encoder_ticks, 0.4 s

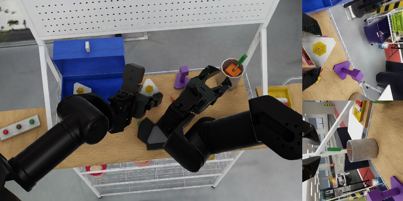R joints -107 -7 143 -98 38 66 94, 594 -196 292, 62 -69 -38, 77 63 12, 25. L joints -70 33 -80 -86 94 37 26, 623 12 178, 60 -42 -68, -51 -86 7, 58. Camera 146 60 1100, 43 -5 -90, -11 -99 0
834,1968,3670,930,2477,2800,3114,25,1248,2422,1138,1070,3120,2464,2343,58

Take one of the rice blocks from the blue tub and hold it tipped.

834,1968,3670,930,2477,2800,3114,26,1241,2414,1133,1084,3137,2495,2360,44
